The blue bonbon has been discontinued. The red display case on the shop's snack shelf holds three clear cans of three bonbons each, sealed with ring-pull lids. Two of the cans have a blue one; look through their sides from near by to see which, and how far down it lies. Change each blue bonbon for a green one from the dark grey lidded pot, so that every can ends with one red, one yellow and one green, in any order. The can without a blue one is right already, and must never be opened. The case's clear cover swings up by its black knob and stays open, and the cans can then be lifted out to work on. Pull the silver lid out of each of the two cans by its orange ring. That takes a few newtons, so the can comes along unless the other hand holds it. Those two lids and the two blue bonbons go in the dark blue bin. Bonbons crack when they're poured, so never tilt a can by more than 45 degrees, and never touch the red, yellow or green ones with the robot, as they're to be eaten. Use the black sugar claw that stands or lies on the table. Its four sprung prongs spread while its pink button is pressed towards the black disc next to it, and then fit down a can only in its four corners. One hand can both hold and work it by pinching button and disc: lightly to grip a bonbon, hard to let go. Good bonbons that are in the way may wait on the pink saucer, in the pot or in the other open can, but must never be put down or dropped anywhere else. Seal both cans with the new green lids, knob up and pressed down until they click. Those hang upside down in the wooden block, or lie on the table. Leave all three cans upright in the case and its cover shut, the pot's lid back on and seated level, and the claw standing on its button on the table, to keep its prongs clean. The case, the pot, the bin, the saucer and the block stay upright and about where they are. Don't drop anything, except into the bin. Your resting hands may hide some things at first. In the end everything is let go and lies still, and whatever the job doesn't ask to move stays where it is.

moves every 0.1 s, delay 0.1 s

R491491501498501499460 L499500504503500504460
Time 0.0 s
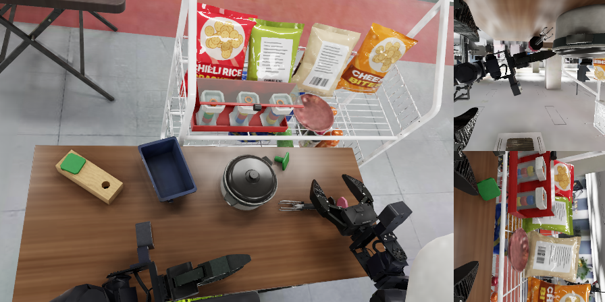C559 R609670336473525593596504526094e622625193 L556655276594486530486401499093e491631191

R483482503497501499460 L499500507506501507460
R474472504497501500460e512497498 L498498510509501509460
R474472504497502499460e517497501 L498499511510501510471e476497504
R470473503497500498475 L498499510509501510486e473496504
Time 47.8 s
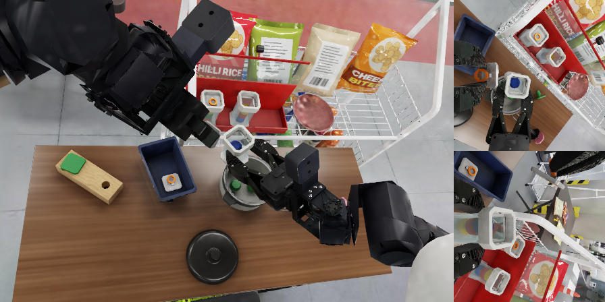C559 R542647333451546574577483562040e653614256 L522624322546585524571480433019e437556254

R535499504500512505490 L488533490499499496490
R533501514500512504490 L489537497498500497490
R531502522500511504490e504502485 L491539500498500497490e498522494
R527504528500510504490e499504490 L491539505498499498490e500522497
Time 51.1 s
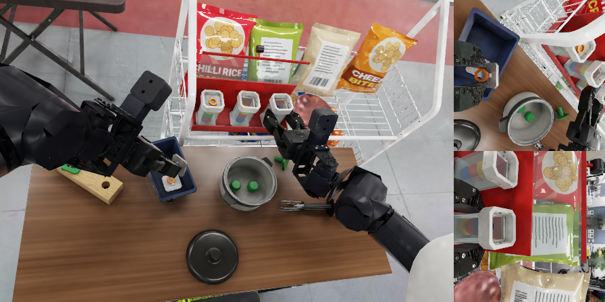C559 R577667376484539590598499518040e643622252 L513661322555581522569470434019e434574247

R500500500500500500513 L500500500500500500529
R500500500500500500506 L500500500500500500513
hold
hold
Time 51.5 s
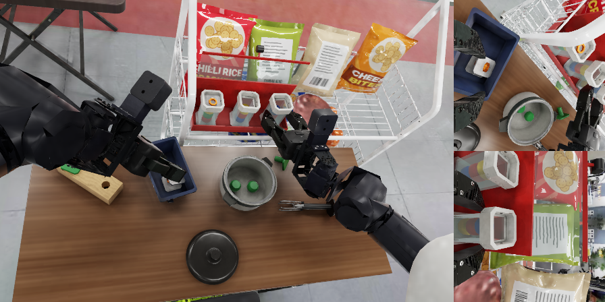C559 R577667376484539590598499518053e643622252 L513661322555581522569470434053e434574247

hold
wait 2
R502497493
R503494486
R505490478
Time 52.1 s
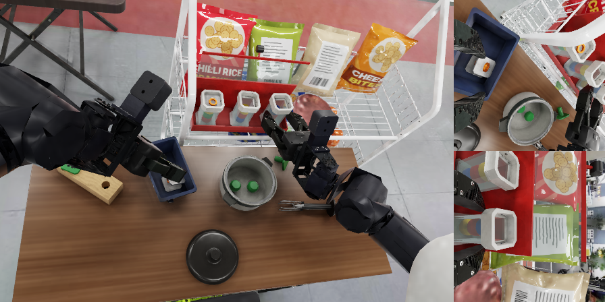C559 R578667374484539591598499518053e645622251 L513661322555581522569470434053e434574247

R506488473
R512489471497501500500
R517492472494502499500
R522491476492502497500
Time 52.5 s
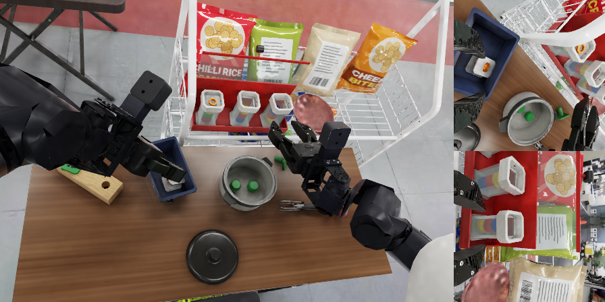C559 R580664365485541590599500517053e651620246 L513661322555581522569470434053e434574247

R523492477490503497500
R523492477490503497500e516490491
R521492475491503498500
R521493473492503498500
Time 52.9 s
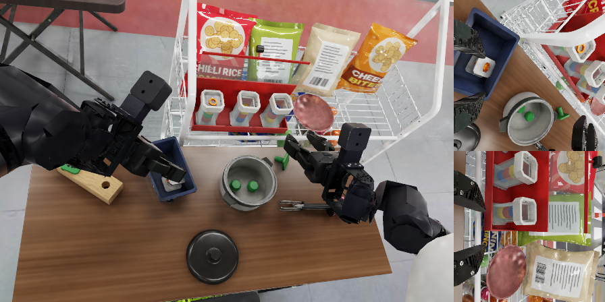C559 R590661353491556583599498512053e659615242 L513661322555581522569470434053e434574247

R520494473493502497500
R518496472494502497500
R517496471494502498500
R516497469493502498500
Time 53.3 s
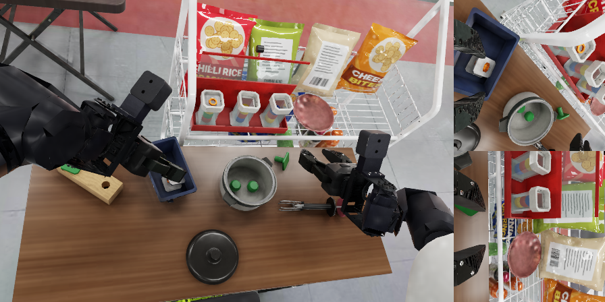C559 R597660342496564577600496509053e666610238 L513661322555581522569470434053e434574247

R517496470494502498500
R515496470495501498500
R515497469495502498500
R515497469494502499500
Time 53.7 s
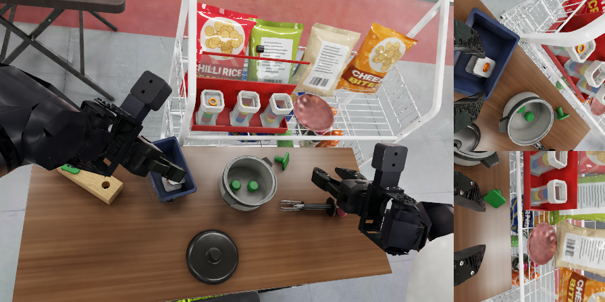C559 R603659331499570571600495507053e671604233 L513661322555581522569470434053e434574247

R514497469494501499500
R515496469495501498500e512482482
R514497468495501498500e510483480
R513498467495502498500
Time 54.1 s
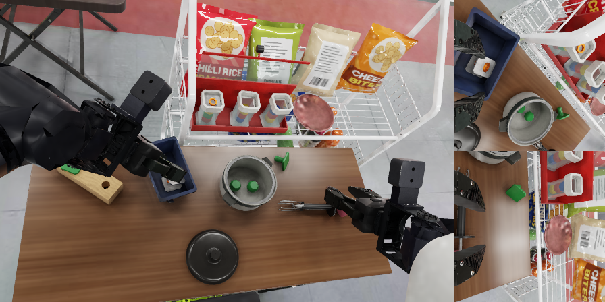C559 R609658317502576565600494505053e677596227 L513661322555581522569470434053e434574247

R513498470496502498500
R507499480
R507501484497500500500
R508502485497501500500
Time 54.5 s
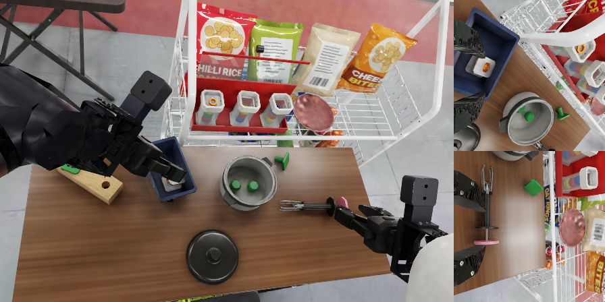C559 R613657307505579561600492503053e680590220 L513661322555581522569470434053e434574247

R509503485497501499500
R506502488
R503504496
R501506501
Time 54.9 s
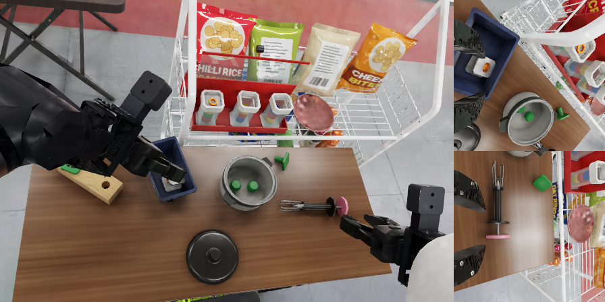C559 R616659302506581558600492502053e680587216 L513661322555581522569470434053e434574247

R501507503
R501506504
R501506504499500500500
R501506504
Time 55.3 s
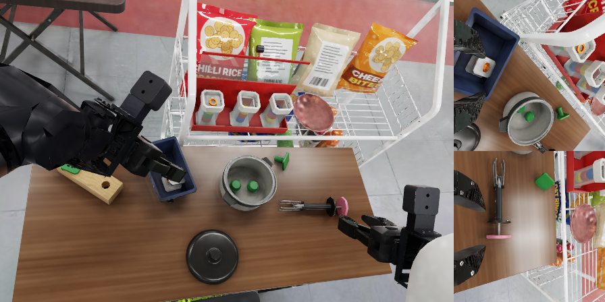C559 R617661302506581558600492502053e680588216 L513661322555581522569470434053e434574247

R501503503
hold
hold
hold
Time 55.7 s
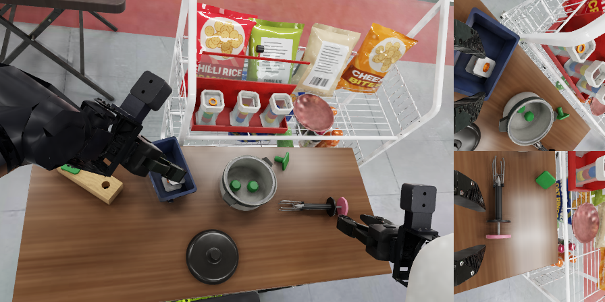C559 R617663303506582557600492502053e680589217 L513661322555581522569470434053e434574247

hold
R501506505
R501512509
R501516511
R501515511
R501513509
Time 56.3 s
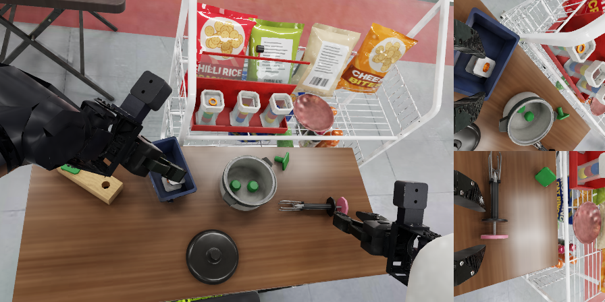C559 R617666306506582558600491503053e679591219 L513661322555581522569470434053e434574247

R501510506
R500509505
R500508504
R500507504
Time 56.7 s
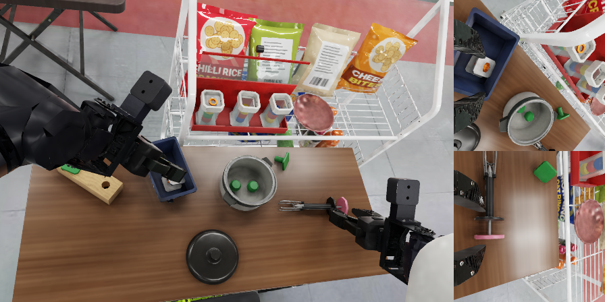C559 R618671310506581558600491502053e678594221 L513661322555581522569470434053e434574247

R500506504
R500506504
R500506503
R500504501
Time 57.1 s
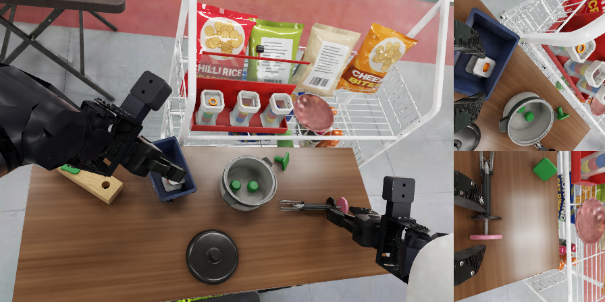C559 R618673311506581558600491502053e677595222 L513661322555581522569470434053e434574247

R500502500
hold
hold
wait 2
R499501499500501500473
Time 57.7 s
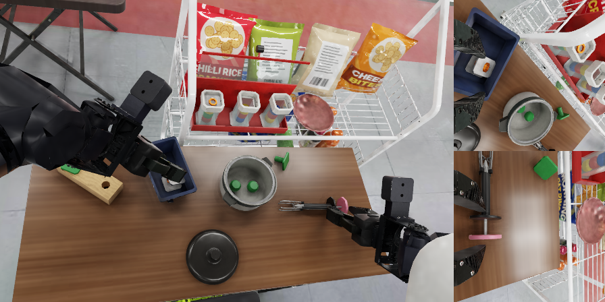C559 R618674312506582558600492502053e677596222 L513661322555581522569470434053e434574247

R499500500500501500473
R500500500500500500478
R501500500500500499490
R501500499500500499495
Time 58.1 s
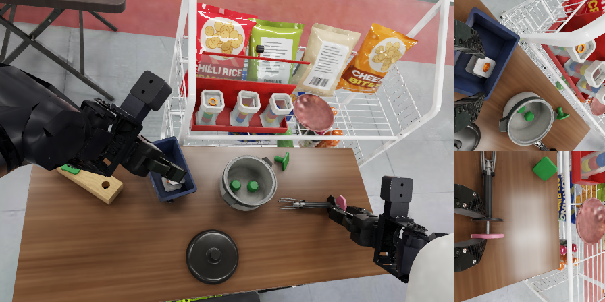C559 R618674312506581558600492502031e677596222 L513661322555581522569470434053e434574247

hold
hold
R500500499500500500506
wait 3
R500487500500500500490 L496499503503502499482
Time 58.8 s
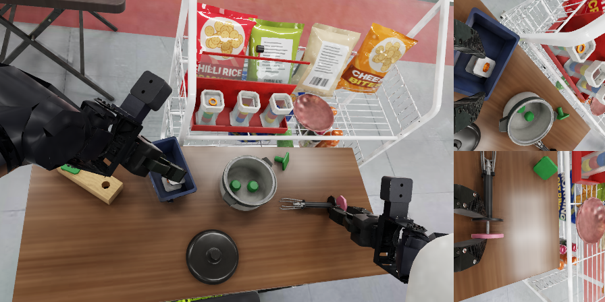C559 R618674312506581558600491502031e677596222 L513661322555581522569470434053e434574246

R500474500 L492498506506505498482
R498464506502498499483 L486499507507506498486
R495463509503496498485 L486499506507507498494
R494462511503495497488 L485499507507506497500
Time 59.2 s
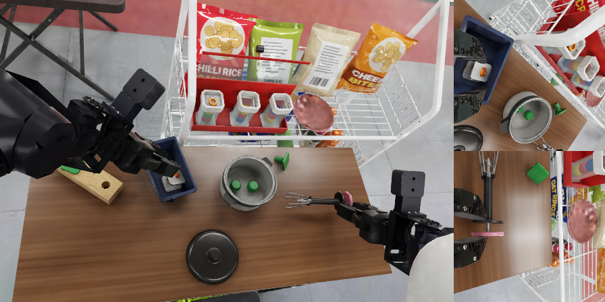C559 R618666312506582558600491502025e679592224 L511659324559578523564473428038e433574244

R489466518505491495490 L484499508508507497500
R485470526507488494490 L481500509509508497500
R486479521506490495490 L484501507507506498500
R487479522506490495490 L484501507507506498500
